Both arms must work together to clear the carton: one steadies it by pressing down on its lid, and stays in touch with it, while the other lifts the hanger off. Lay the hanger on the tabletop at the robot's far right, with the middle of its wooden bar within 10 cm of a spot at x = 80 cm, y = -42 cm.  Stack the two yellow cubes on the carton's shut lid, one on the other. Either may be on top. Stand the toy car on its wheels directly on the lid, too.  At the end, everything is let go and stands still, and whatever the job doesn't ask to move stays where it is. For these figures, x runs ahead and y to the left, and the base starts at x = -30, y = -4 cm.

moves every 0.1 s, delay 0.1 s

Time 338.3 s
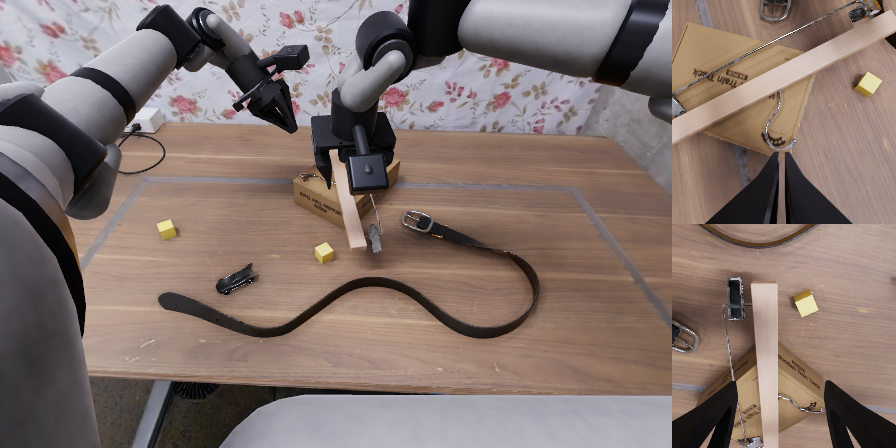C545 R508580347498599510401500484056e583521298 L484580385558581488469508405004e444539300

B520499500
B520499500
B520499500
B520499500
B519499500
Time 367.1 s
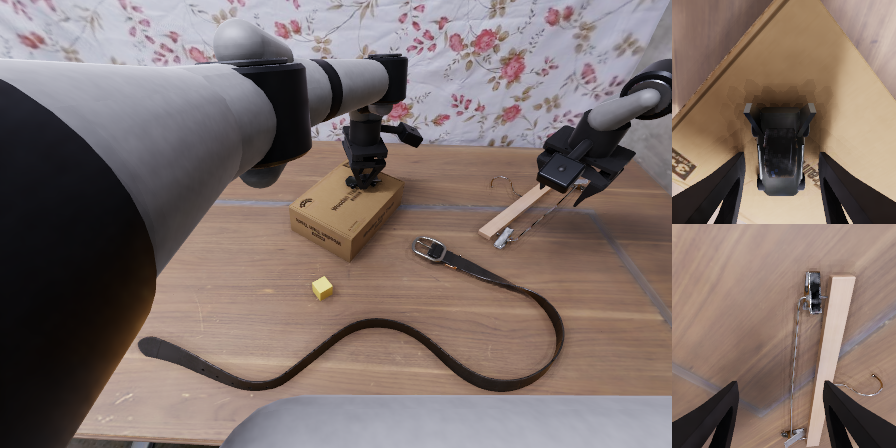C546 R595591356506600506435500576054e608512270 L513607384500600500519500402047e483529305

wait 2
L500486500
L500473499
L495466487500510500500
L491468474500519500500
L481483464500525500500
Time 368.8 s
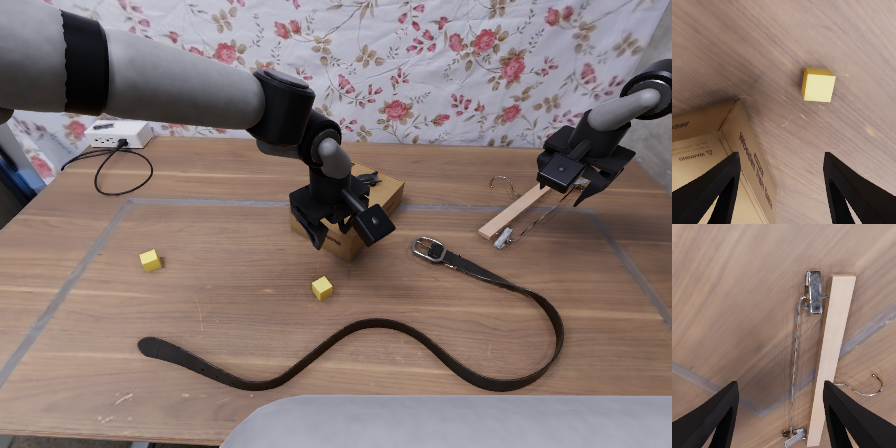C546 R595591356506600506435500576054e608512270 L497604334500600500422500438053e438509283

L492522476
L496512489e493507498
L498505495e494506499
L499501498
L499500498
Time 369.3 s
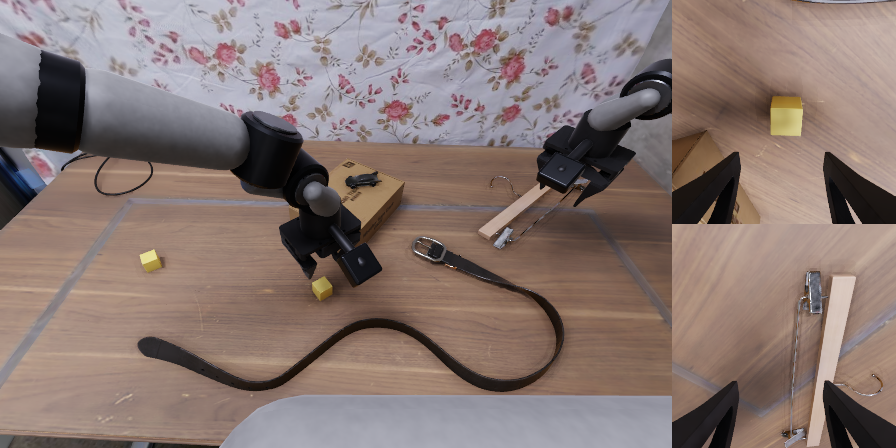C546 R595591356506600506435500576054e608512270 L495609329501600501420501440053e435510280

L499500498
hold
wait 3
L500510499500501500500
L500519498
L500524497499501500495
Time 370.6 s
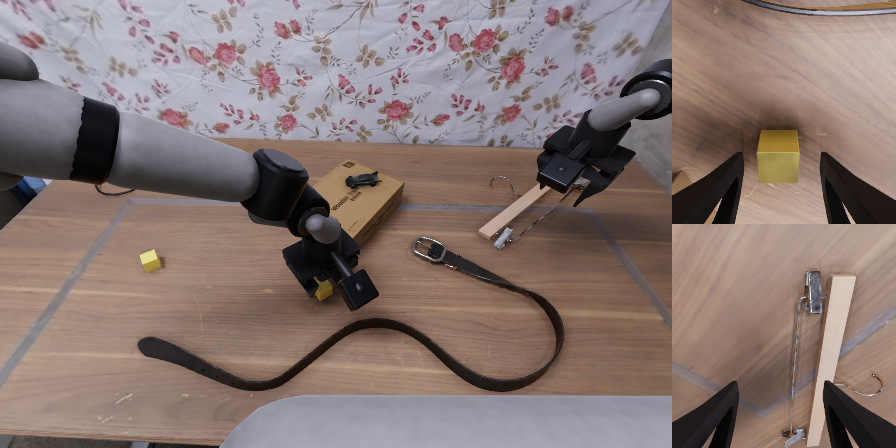C546 R595591356506600506435500576054e608512270 L496621327500600500419500442048e436517284

L499511500
L499505501
L499502502
L499501502
L499501502
L499501502
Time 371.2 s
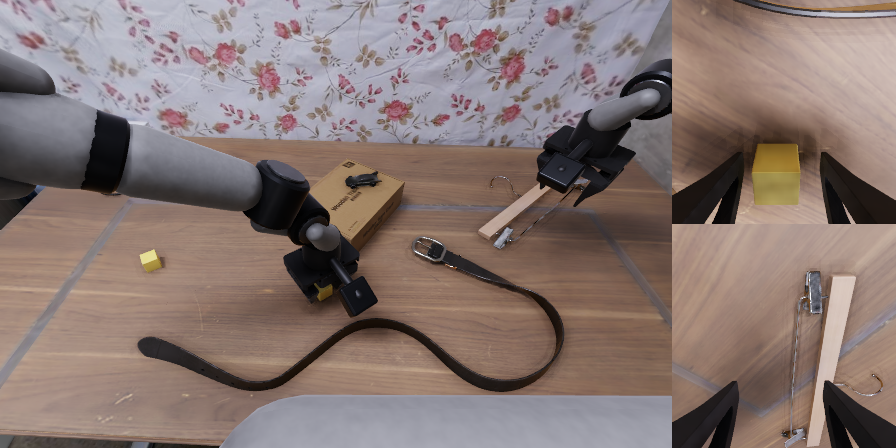C546 R595591356506600506435500576054e608512270 L496624327500600499419500442048e436519285

L499501501
hold
hold
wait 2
L500500500500500500463
L500500500500500500463
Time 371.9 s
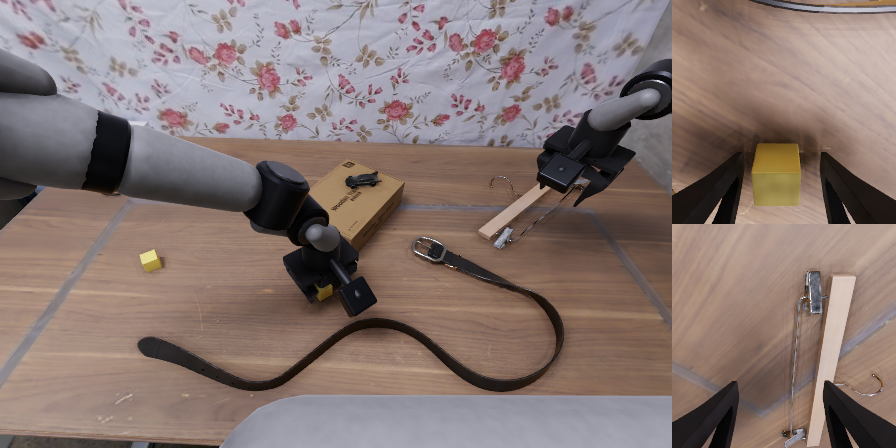C546 R595591356506600506435500576054e608512270 L495624327500600500419500441041e436519286

L500500500500500500478
L500500500500500500487
L500500500500500500487
L500500500500500500487
L500491501
L500481502
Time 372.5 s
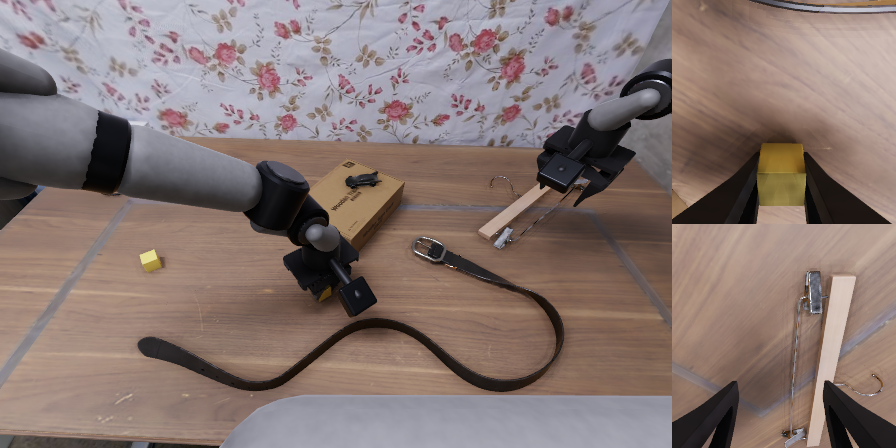C546 R595591356506600506435500576054e608512270 L495624327500600500419500441025e436517285

L502464508
L504453513
L507447527501506500490
L506449535500510500490
L505466551500517501490e510510518
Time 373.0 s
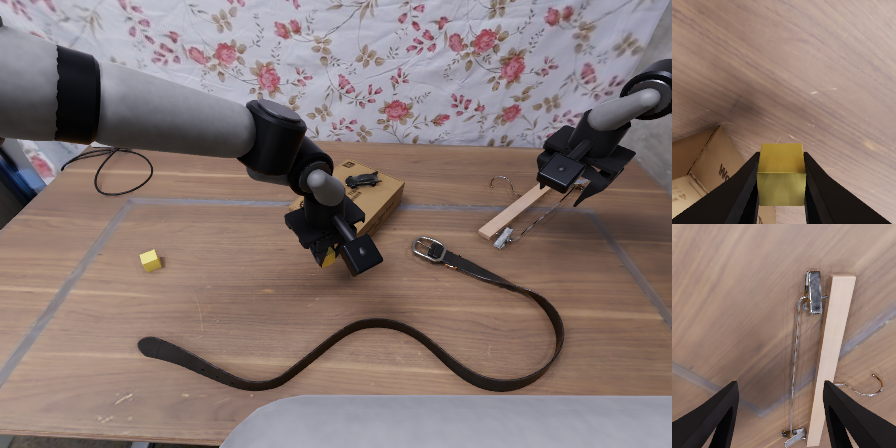C546 R595591356506600506435500576054e608512270 L497605335500600500416500446025e437513284

L509482558500525501490e519527532
L511502554498527500490
L511510548497527501490
L510517533498518500490
L511523517499510500490
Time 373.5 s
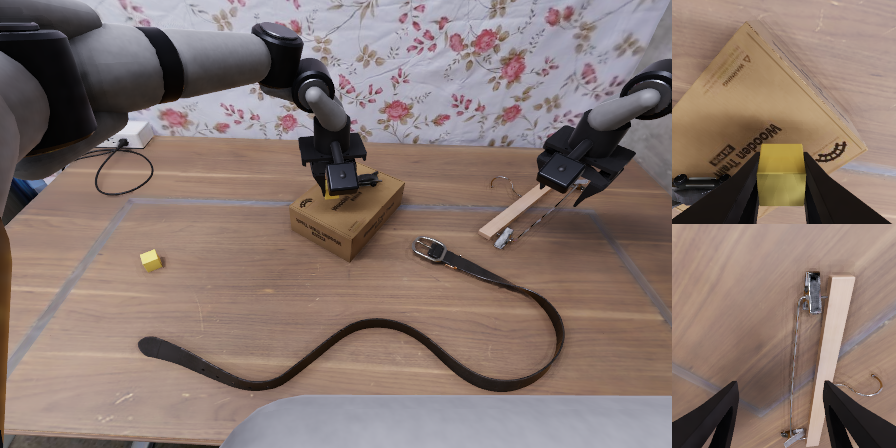C546 R595591356506600506435500576054e608512270 L499598366500600502401500485025e449524298

L507523504498505500490
L504517501
L503509500
L500507502
L500505501
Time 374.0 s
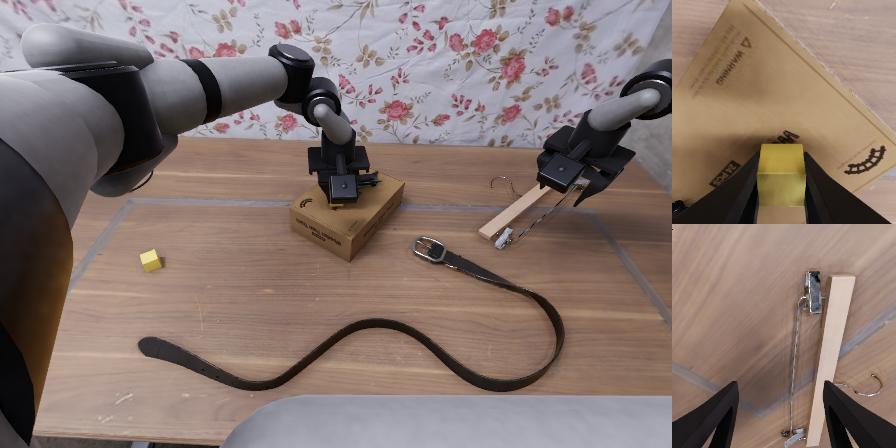C546 R595591356506600506435500576054e608512270 L501606367499600500401499489025e455530302

L501502499
hold
hold
L501500500500501499523
L501500499500501499523
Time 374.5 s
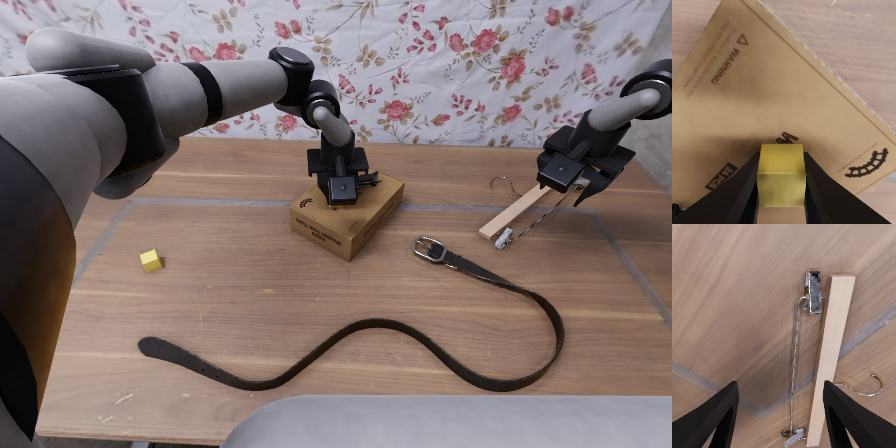C546 R595591356506600506435500576054e608512270 L501607367499600500401499489030e455531302

L501500499500500500517
hold
hold
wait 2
L500488500
L500477500
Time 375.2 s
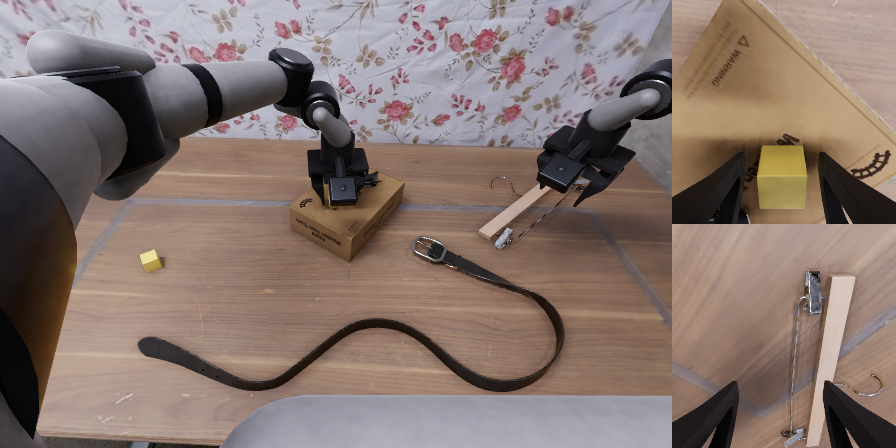C546 R595591356506600506435500576054e608512270 L501607367500600499401500489046e454529301

L487468498501498500500
L475465495501496500500
L453480489500492501500
L440493486500489502500
L435501483500488501500
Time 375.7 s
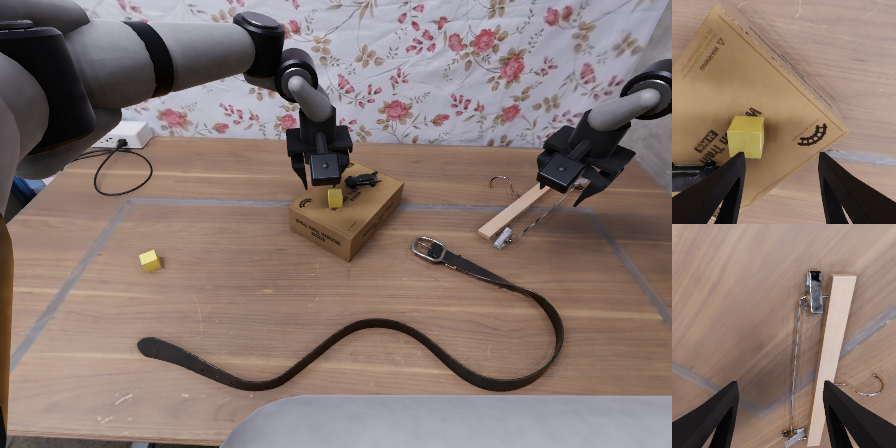C546 R595591356506600506435500576054e608512270 L487596363499600500402499481046e444522294

L437501483500488500500e460494470
L441499484501489499505e464495469
L440501484500488499505
L438505481499488500500
L439505480499489500500
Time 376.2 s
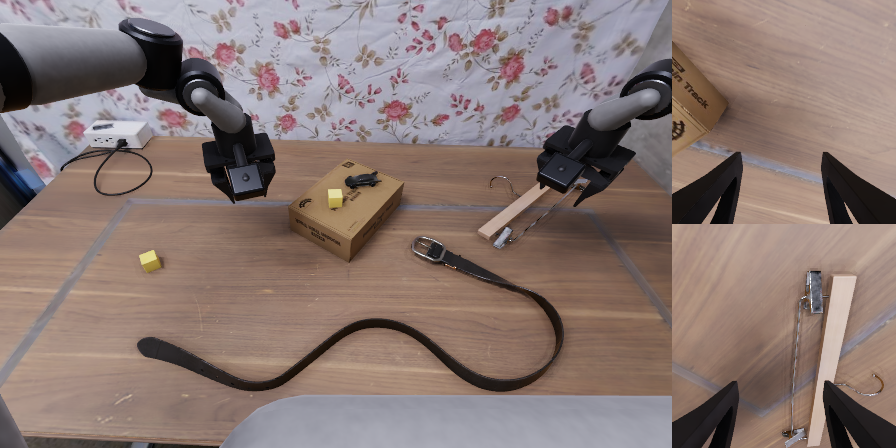C546 R595591356506600506435500576054e608512270 L456596354500600500408500461050e428518280

L441504480500490500500
L440504480500490501500
L443509480499491501500
L447514482499492500500e485507483
L454521485499494500500e487512489
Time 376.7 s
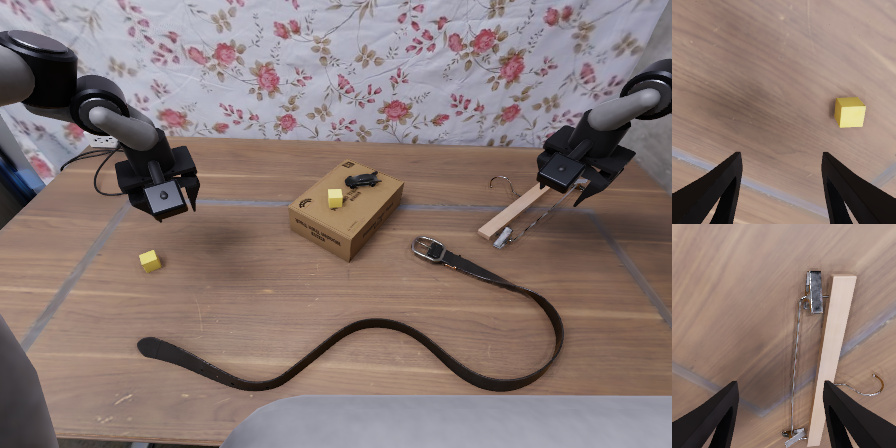C546 R595591356506600506435500576054e608512270 L429599345500600501415500447050e421516269

L461526486499496500500
L472526488
L480522492
L489511497
L494504498
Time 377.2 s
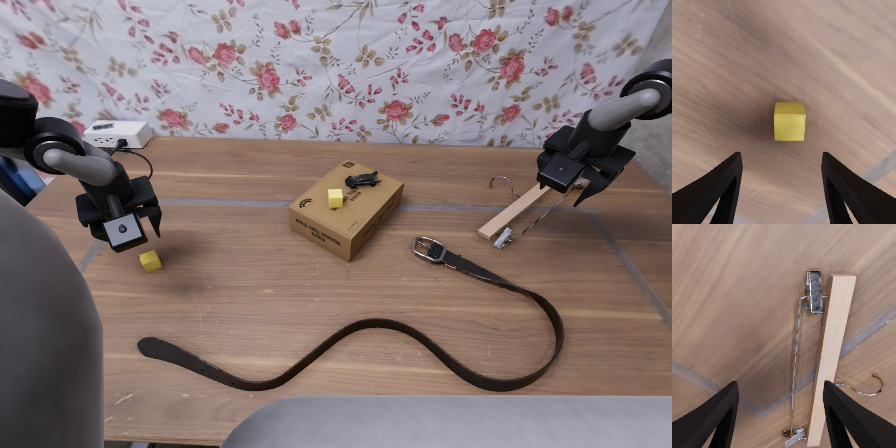C546 R595591356506600506435500576054e608512270 L417610340500600500417500445050e418521267

hold
hold
hold
hold
hold
hold
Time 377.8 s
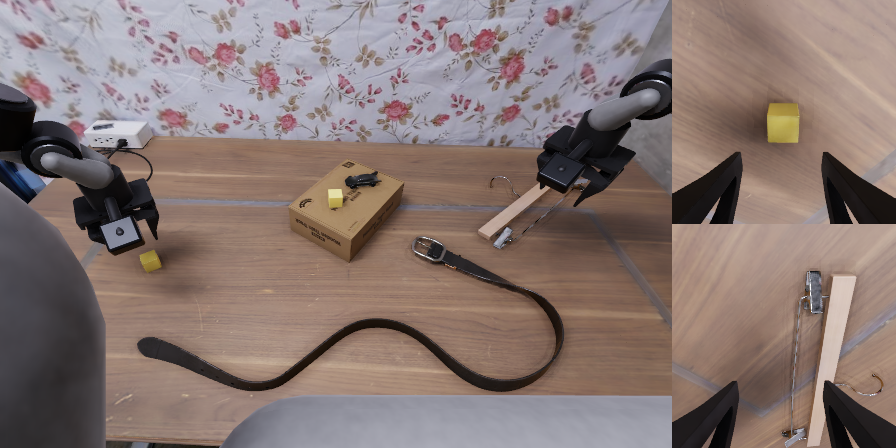C546 R595591356506600506435500576054e608512270 L416609341500600500417500445050e418522268

hold
L499509500
L499518501
L499525500
L502527501
L503522502
L502518502
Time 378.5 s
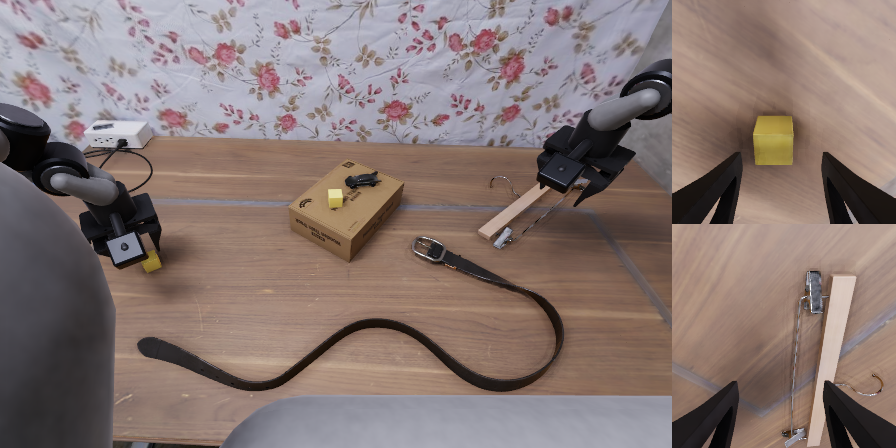C546 R595591356506600506435500576054e608512270 L415619340500600499417499445050e418526270

L502515502
L502515501
L502510501
L502504501
L502500502
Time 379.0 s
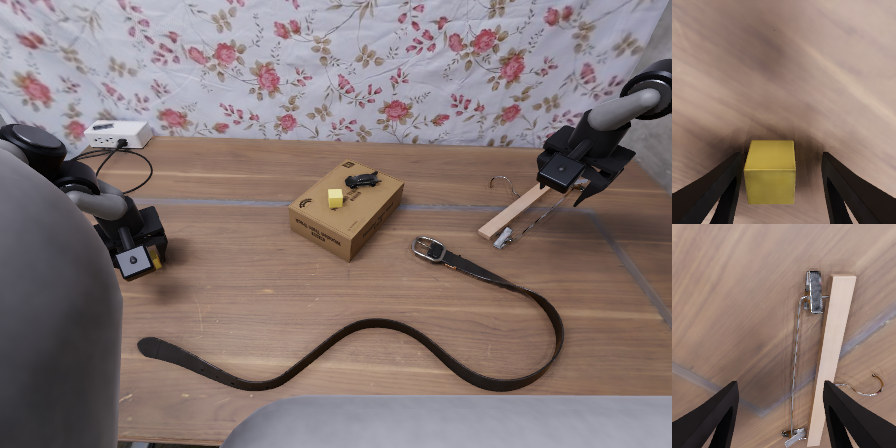C546 R595591356506600506435500576054e608512270 L415624340500600499417499444050e418529271

L502500502
L502500502
L502500502
L502500502
L502499501
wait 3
L500500500500500500461
L499500500500500500461
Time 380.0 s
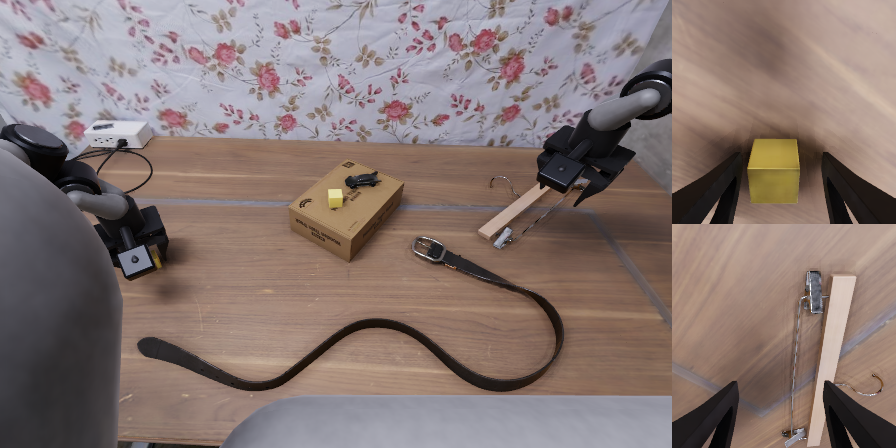C546 R595591356506600506435500576054e608512270 L415625341500600500417500444037e418529271

L500500499500500500475
L500500500500501500487
L500500500500500500487
L500500500500500500487
L501491500
L501482500
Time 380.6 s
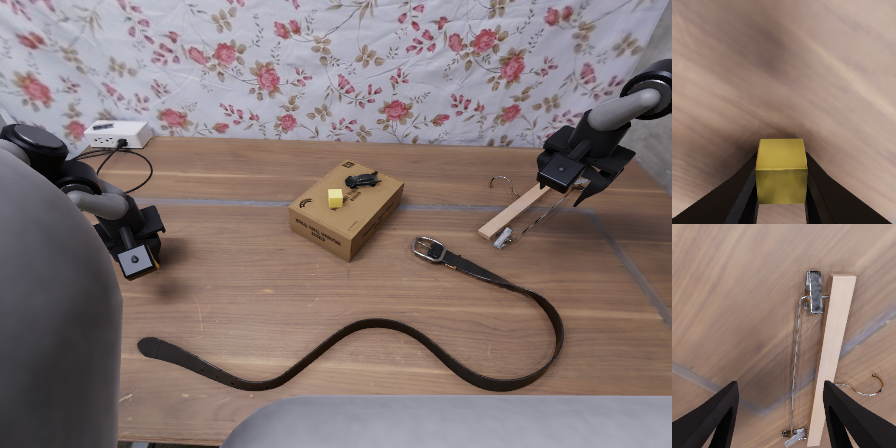C546 R595591356506600506435500576054e608512270 L415624341500600500417500444025e418528271

L505466503
L508456503
L516446506
L519441507501502500490
L534449511501505500490
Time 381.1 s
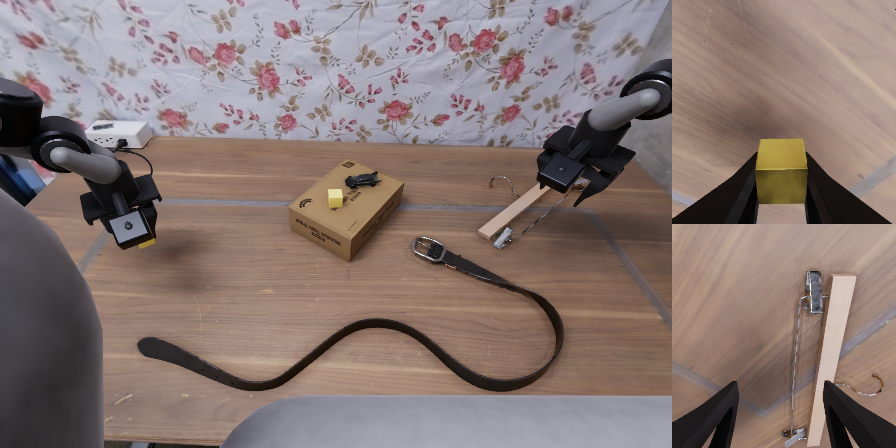C546 R595591356506600506435500576054e608512270 L421603343501600500417501444025e419521269

L545461514501507501490
L558481516500510500490
L564493518500512500490e509509521
L565499518499512500490e510514526
L565502517499511499490
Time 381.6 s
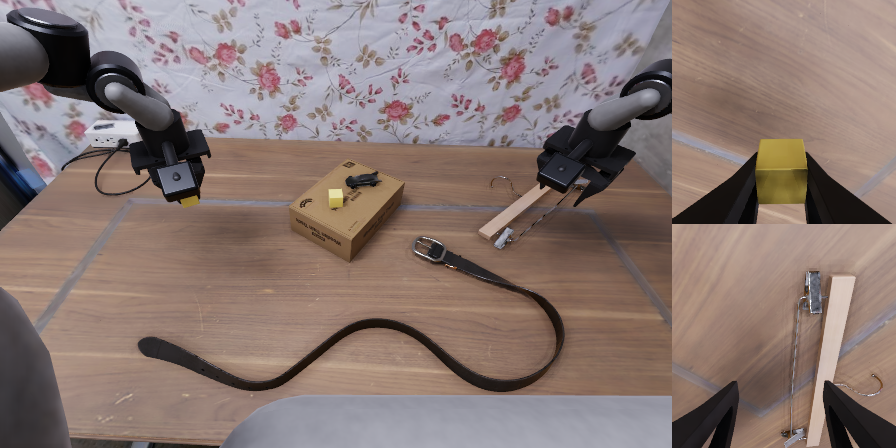C546 R595591356506600506435500576054e608512270 L447591352500600502409500458025e424518275

L564503516499511500490
L565501517499511500490
L566499519500511499490
L563499519500510499490
L561501518499511500490
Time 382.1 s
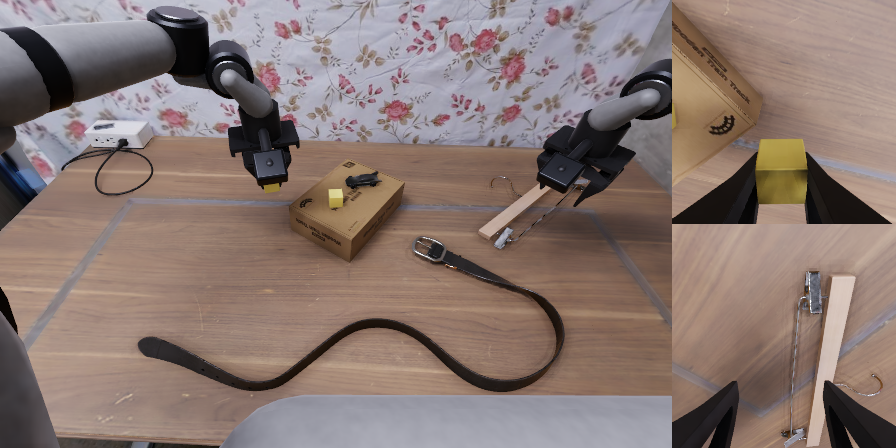C546 R595591356506600506435500576054e608512270 L479591362501600501403501476025e435524289

L560502517499511501490
L549507512500509500490
L538512508500507500490
L519518505499503501490
L508520503e515504506
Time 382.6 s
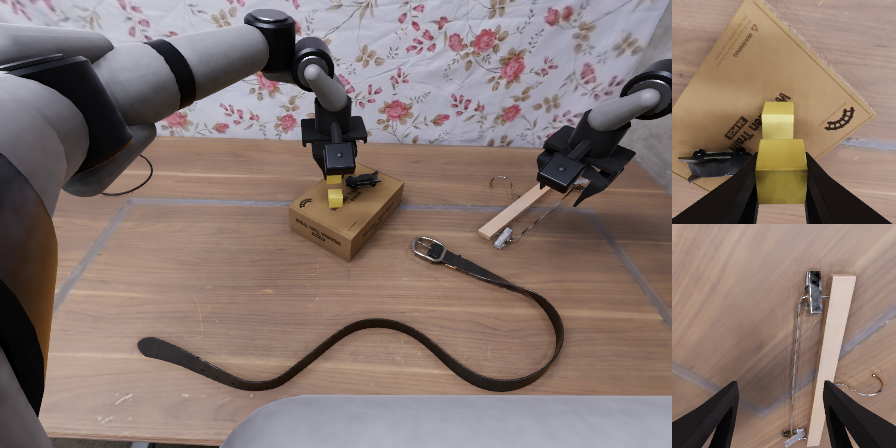C546 R596591356506600506435500576054e608512270 L501595368501600501401501489025e450530300

L502513501e508499502
L500504500
L501497502
L502497501
L501498501
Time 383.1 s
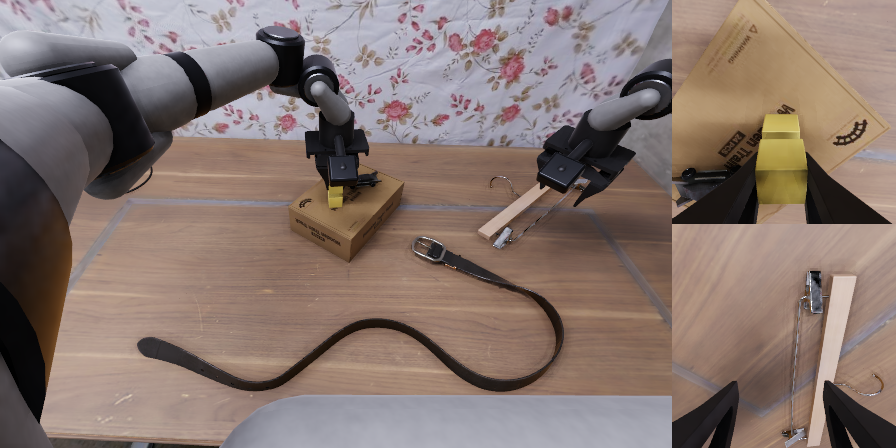C546 R595591356506600506435500576054e608512270 L500598368500600499401500488025e453531301

L501498501
L501498501
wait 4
L499503501
L499506501
L499509500
L499510499
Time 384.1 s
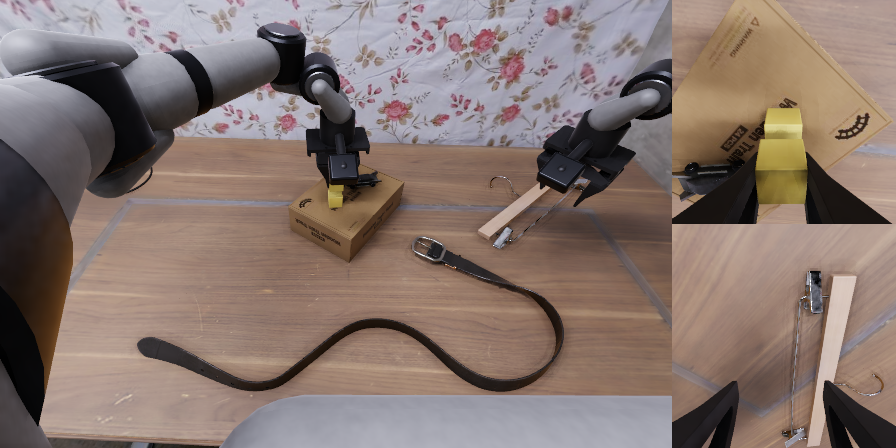C546 R595591356506600506435500576054e608512270 L500599369499600501401500489025e453531302

L499508498
L499505498
L499503499
L499503499
L499503499
L499503499
L499503499
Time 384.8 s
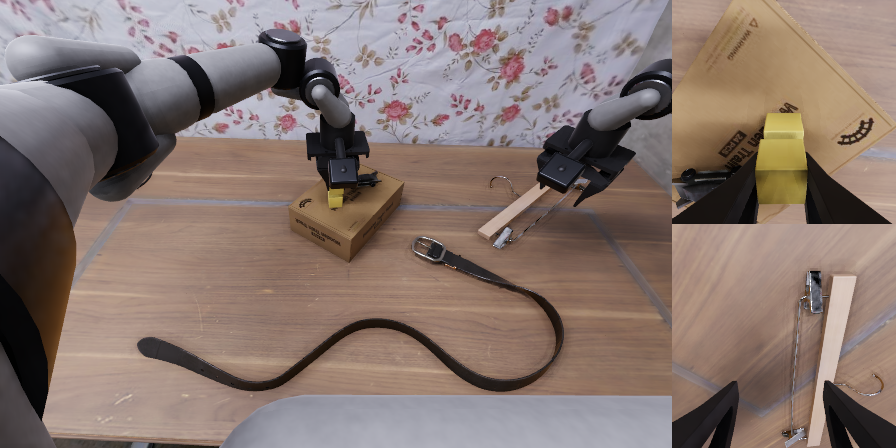C546 R595591356506600506435500576054e608512270 L500600369500600501401500489025e453532302

L499502499
hold
hold
hold
L500500500500500500523
L500500500500500500523
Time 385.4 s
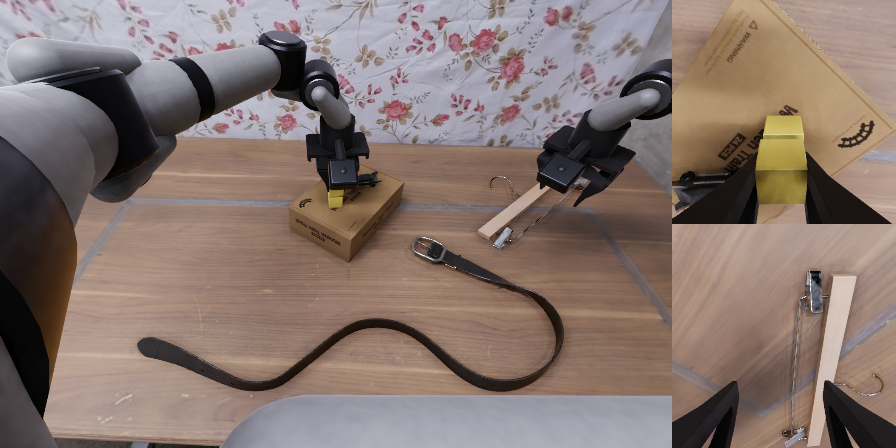C546 R595591356506600506435500576054e608512270 L500601369500600500401500489027e453532302

L500500500500500500517
hold
hold
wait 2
L500490500
L500480500
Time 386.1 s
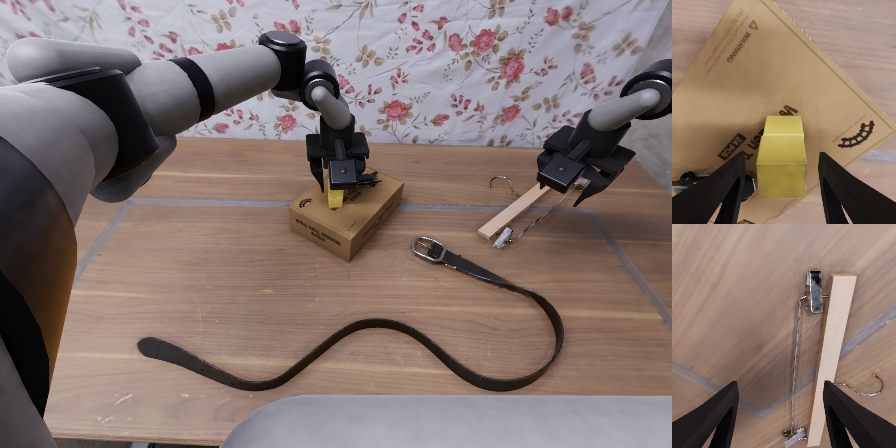C546 R595591356506600506435500576054e608512270 L501600368500600500401500489046e453531301

L499468499
L496460499
L488461488
L483465477e479463479
L474471470e473462472
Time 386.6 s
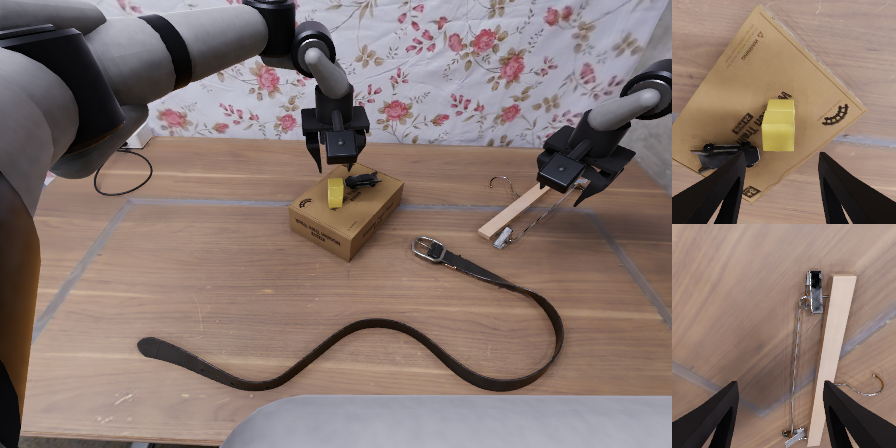C546 R595591356506600506435500576054e608512270 L498586362500600499401500490046e448522297

L472470469
L478475473
L482483480
L491491490
L499496496
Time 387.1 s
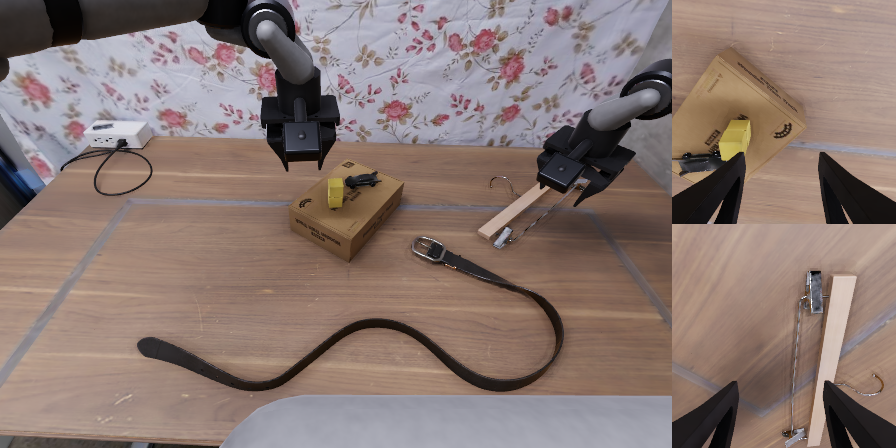C546 R595591356506600506435500576054e608512270 L487577352499600500401499488046e438511286

L502498499
L503498499
L502498498
L502498498
L502499499
hold
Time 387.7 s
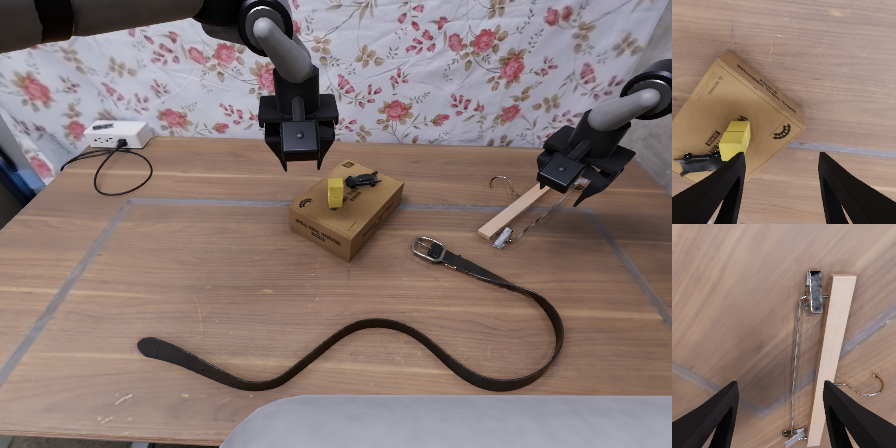C546 R595591356506600506435500576054e608512270 L487576351499600500401500488046e438510285

hold
hold
hold
hold
hold
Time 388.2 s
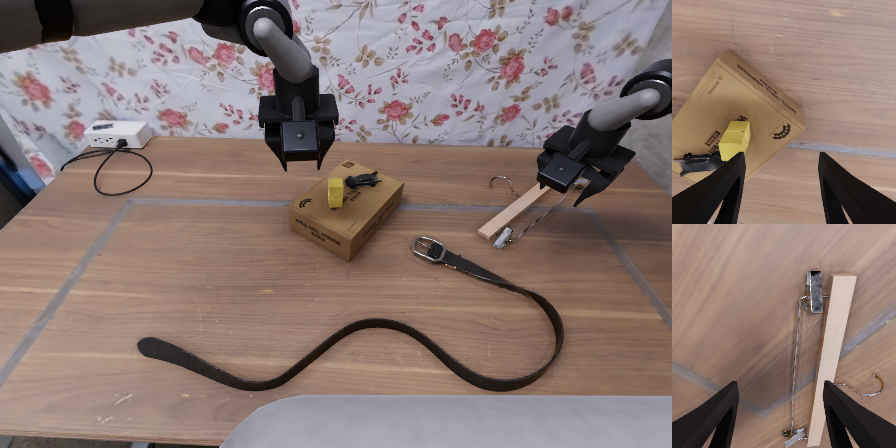C546 R595591356506600506435500576054e608512270 L487576351499600500401500488046e438510285

hold
hold
hold
hold
hold
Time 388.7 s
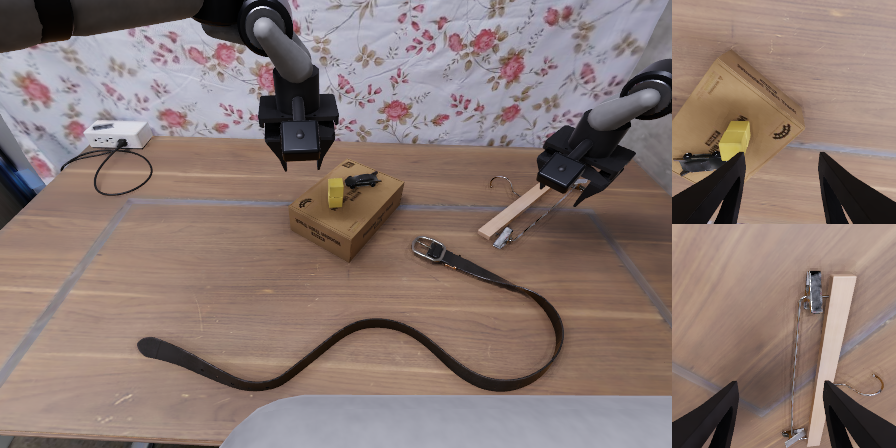C546 R595591356506600506435500576054e608512270 L487576351499600500401500488046e438510285

hold
hold
hold
hold
hold
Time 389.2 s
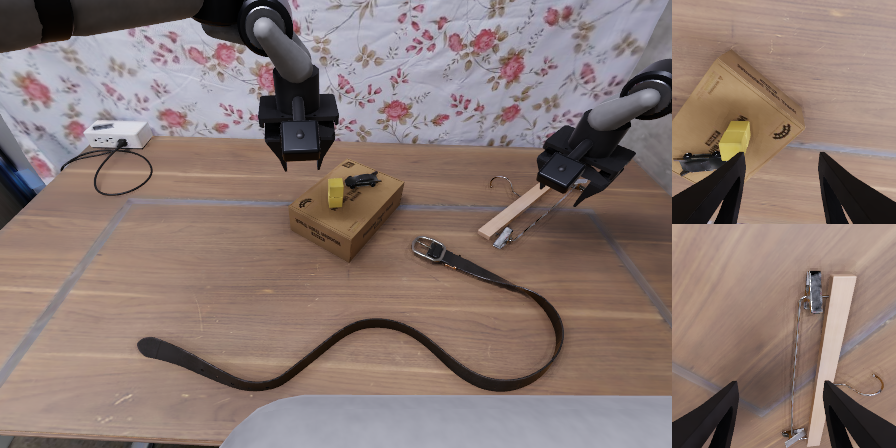C546 R595591356506600506435500576054e608512270 L487576351500600500401500488046e438510285

done
